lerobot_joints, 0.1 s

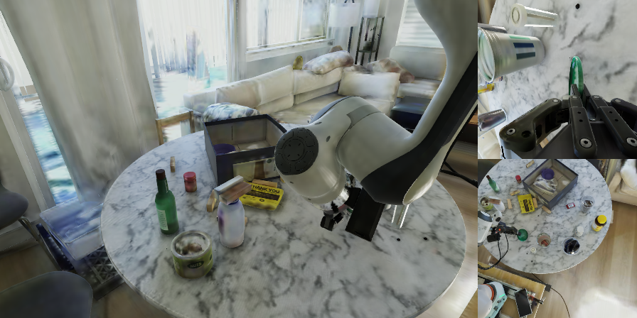R joints -11 12 27 -147 -68 124 62, 406 -19 74, 12 -70 -71, -14 70 -70, 8. Camera 121 506 497, 70 -54 -46, -62 -79 -2
{"j1.pos": -10.5, "j2.pos": 12.3, "j3.pos": 27.4, "j4.pos": -146.9, "j5.pos": -67.6, "j6.pos": 123.8, "j7.pos": 62.4, "grip.pos": 9}

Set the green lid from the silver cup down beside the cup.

{"j1.pos": -9.9, "j2.pos": 16.0, "j3.pos": 27.1, "j4.pos": -145.5, "j5.pos": -70.8, "j6.pos": 123.7, "j7.pos": 65.9, "grip.pos": 0}
